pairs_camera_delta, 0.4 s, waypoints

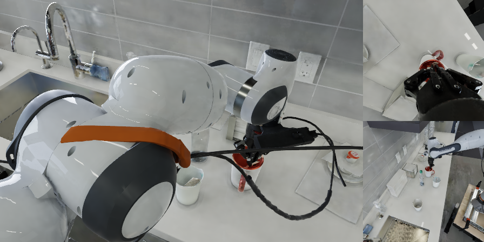R 205 117 855, -2 76 65, -96 16 -22, 10. Camera 950, 0 -75 -66

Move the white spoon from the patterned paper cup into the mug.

position x=+2 y=+13 z=+17 rotation rx=+0.6 ry=+1.2 rz=-0.8 grip=-9
